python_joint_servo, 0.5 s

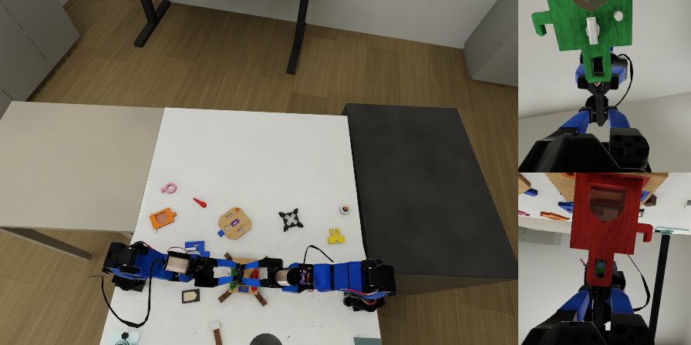R joints 13 -3 42 -25 100, -1 5 126, 2 97 -23, -99 -1 -11, 22. L joints -7 1 64 -78 88, 7 33 154, 0 -97 23, 100 1 8, 19. Camera -90 -19 824, 47 2 -88, 8 -100 2
right.servo_j([0.230, -0.055, 0.727, -0.429, 1.737])
right.gripper.move(0.022)
left.servo_j([-0.120, 0.011, 1.120, -1.365, 1.538])
left.gripper.move(0.019)

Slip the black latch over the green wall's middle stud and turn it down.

right.servo_j([0.227, -0.055, 0.727, -0.429, 1.737])
right.gripper.move(0.000)
left.servo_j([-0.141, 0.075, 1.103, -1.437, 1.611])
left.gripper.move(0.013)
